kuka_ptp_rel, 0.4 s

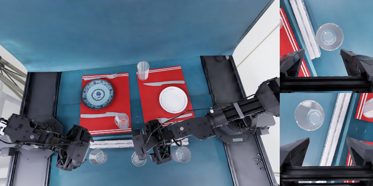R joints 12 1 19 1 45 -1, -88 -43 157, -8 40 -91, 98 21 1, 67. L joints -19 -30 46 0 48 1, -90 199 162, -14 -40 -90, -94 35 -1, 67. Camera -156 -8 870, 38 -3 -92, -8 -100 0

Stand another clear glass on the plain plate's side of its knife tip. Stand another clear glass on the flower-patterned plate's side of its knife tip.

R: PTP_REL {A1 2.03, A2 1.16, A3 -1.67, A4 0.40, A5 0.79, A6 -0.22}
R: GRIP(67.4)
L: PTP_REL {A1 -1.75, A2 -0.20, A3 0.10, A4 0.85, A5 0.41, A6 -0.92}
L: GRIP(67.4)
